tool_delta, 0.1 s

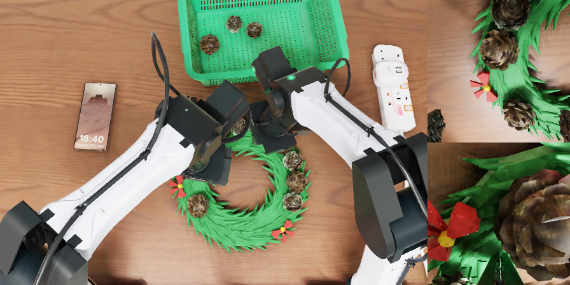R 103 856 290, -21 98 -3, 33 4 -94, 0. L -30 765 209, -4 100 6, 98 5 -17, 83. Camera 899, 1 95 32, 100 -1 0

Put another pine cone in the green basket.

R512520518493504501500 L449518518496493476501
